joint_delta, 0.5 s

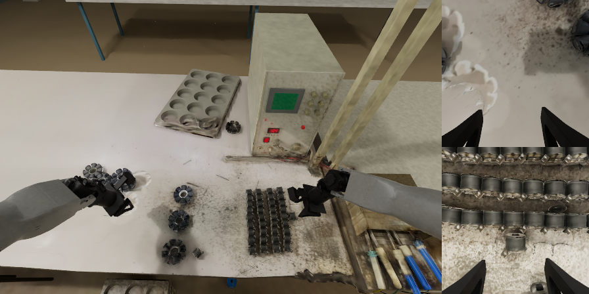R joints -54 -54 91 84 -17 -16 46, 519 -243 71, -1 35 -94, 100 1 -1, 55. L joints 47 71 -84 -90 53 31 18, 519 411 106, 28 -25 -93, -67 -74 0, 55. Torso joints -44. Base. Camera 155 59 861, 65 0 -76, 1 -100 0

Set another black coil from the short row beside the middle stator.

R496495489423541617563499 L500500500500500500500501 B500500500
